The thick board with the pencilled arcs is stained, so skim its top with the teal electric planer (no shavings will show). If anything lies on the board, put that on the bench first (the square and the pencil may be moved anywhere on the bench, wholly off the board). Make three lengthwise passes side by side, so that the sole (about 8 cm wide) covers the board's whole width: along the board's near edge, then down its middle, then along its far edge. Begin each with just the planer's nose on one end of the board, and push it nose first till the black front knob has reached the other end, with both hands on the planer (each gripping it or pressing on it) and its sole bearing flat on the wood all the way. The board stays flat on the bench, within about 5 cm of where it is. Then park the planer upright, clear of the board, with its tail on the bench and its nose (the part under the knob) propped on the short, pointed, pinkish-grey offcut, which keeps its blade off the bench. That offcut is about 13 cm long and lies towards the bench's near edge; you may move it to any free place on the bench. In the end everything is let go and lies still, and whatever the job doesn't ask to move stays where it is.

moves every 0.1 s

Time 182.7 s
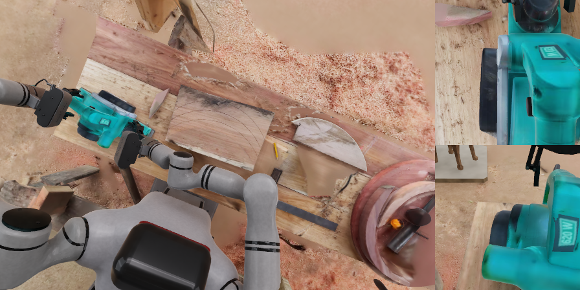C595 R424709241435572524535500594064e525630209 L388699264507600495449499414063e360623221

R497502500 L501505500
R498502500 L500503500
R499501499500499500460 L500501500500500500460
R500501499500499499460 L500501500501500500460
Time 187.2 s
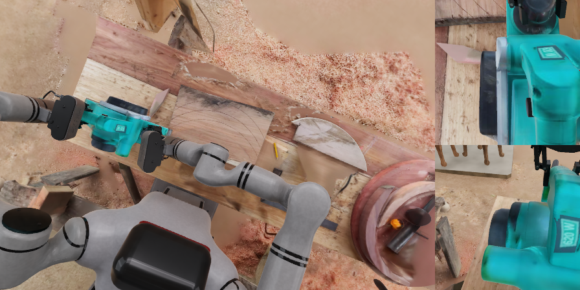C595 R444695238433573513519500598044e545617209 L404685255508600495464499407034e359617226

R509497499 L509497500
R508497499500498501490 L508497500502500500490
R510497498500497501490 L509497498502499501490
R509497498 L509498499501499501490
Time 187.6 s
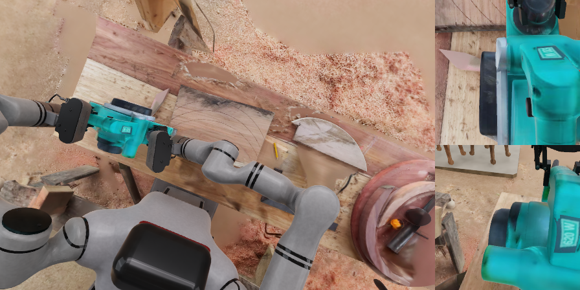C595 R448695238433573511516500599044e549618207 L408684253508600496467499406034e360617227

R508498498499498501490 L508498500
R507498499 L507498500501499500490
R507498499500498501490 L507498500
R506498498 L506498500501499500490
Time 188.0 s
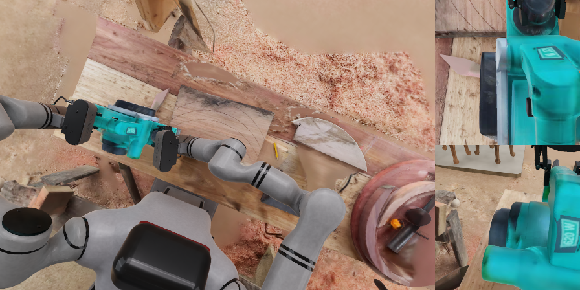C595 R452695238432573509513500599044e551619205 L411684251509600496469499405034e362618229

R505499499 L505499500
R504500499500499501490 L504501500
R504501499 L504501501501500501490
R503500500500499501490 L503501502
